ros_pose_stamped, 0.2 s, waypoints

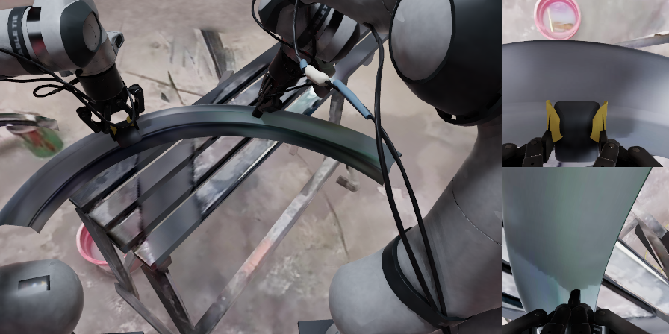R 518 -110 1005, -5 43 -90, -100 0 6, 0. L 457 202 1012, -4 -10 -99, 52 -85 7, 52. Camera -132 -25 1602, 62 -7 -78, -7 -100 4
right_pose: {position: {x: 0.5184, y: -0.1100, z: 1.0054}, orientation: {x: -0.686, y: 0.692, z: 0.178, w: 0.137}}
right_gripper: {position: 0.0000}
left_pose: {position: {x: 0.4571, y: 0.2023, z: 1.0124}, orientation: {x: 0.961, y: 0.270, z: -0.031, w: 0.044}}
left_gripper: {position: 0.0516}

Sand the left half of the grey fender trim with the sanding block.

right_pose: {position: {x: 0.5125, y: -0.1148, z: 0.9885}, orientation: {x: -0.692, y: 0.688, z: 0.181, w: 0.127}}
right_gripper: {position: 0.0001}
left_pose: {position: {x: 0.4275, y: 0.2405, z: 1.0066}, orientation: {x: 0.951, y: 0.306, z: -0.019, w: 0.049}}
left_gripper: {position: 0.0107}
